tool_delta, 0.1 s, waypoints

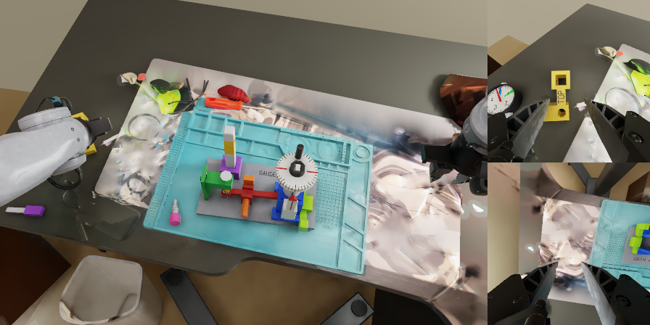R 360 621 302, 0 100 2, -100 0 10, 37. L -358 729 468, -22 79 57, 93 0 37, 56. Camera 790, 0 88 48, 100 0 0

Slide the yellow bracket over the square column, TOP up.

R501500501500501500501 L510495518502499499501
